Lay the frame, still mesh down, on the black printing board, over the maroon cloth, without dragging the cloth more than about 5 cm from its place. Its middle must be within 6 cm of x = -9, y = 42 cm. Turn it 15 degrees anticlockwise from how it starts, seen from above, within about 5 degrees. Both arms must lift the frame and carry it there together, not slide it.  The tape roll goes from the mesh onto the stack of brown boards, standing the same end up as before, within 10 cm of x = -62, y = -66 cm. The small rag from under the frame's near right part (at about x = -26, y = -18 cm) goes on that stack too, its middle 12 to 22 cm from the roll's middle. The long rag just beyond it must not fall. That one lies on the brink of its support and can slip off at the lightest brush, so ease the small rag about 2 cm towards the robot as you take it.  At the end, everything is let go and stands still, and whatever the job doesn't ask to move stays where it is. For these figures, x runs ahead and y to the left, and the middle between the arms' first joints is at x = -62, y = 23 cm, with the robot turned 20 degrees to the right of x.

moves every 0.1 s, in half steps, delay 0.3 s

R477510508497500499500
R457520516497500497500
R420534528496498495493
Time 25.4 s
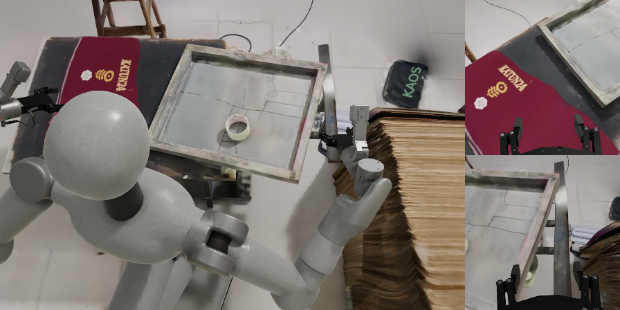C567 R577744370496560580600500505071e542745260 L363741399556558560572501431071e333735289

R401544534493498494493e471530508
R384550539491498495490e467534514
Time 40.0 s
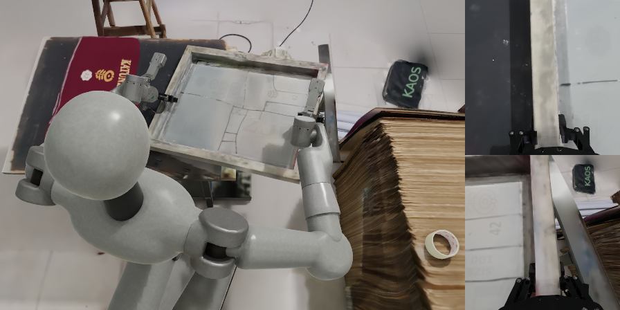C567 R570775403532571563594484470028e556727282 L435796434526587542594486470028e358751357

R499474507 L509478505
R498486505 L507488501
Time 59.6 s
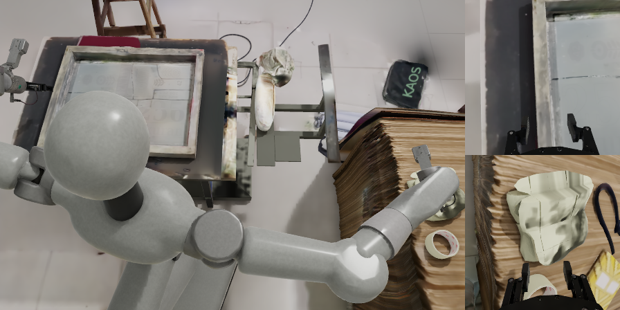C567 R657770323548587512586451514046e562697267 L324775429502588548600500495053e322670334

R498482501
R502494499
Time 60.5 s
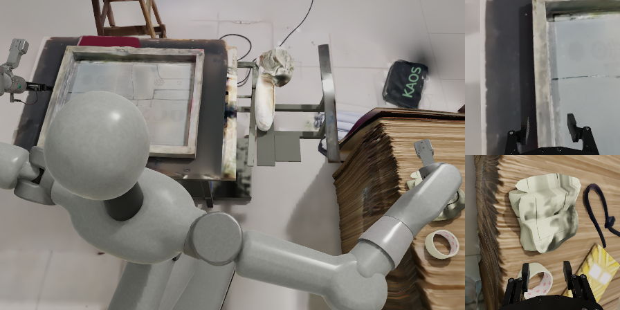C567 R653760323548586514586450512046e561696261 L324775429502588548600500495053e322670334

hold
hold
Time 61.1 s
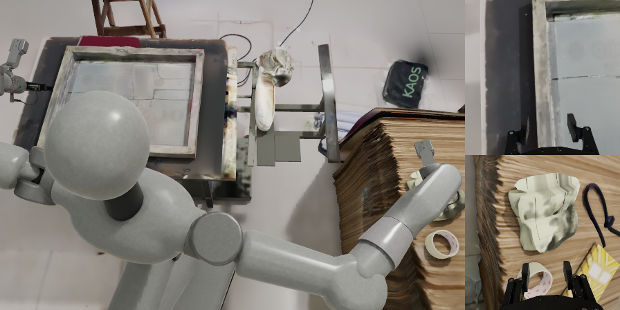C567 R653760322548586514586450512046e561696260 L324775429502588548600500495053e322670334

hold
hold
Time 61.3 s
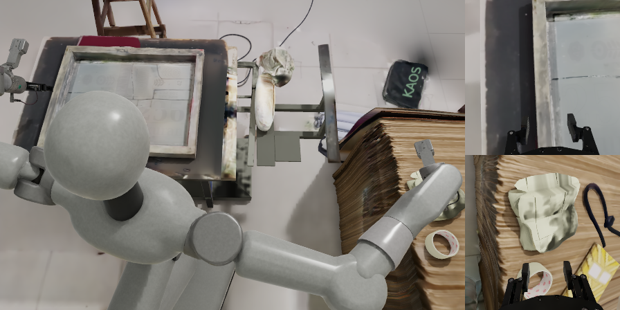C567 R653760322548586514586450512046e561696260 L324775429502588548600500495053e322670334

hold
hold
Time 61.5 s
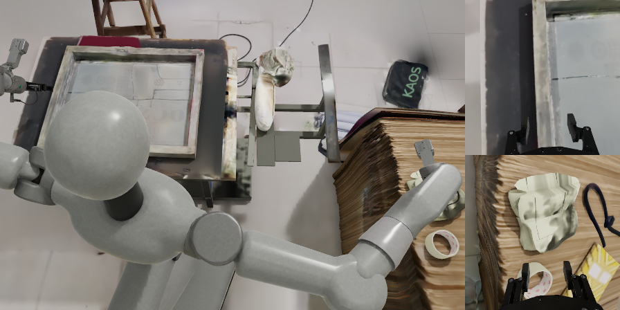C567 R653760322548586514586450512046e561696260 L324775429502588548600500495053e322670334

hold
hold
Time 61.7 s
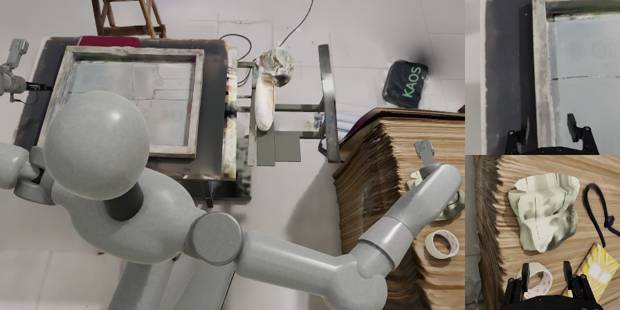C567 R653760322548586514586450512046e561696260 L324775429502588548600500495053e322670334

done
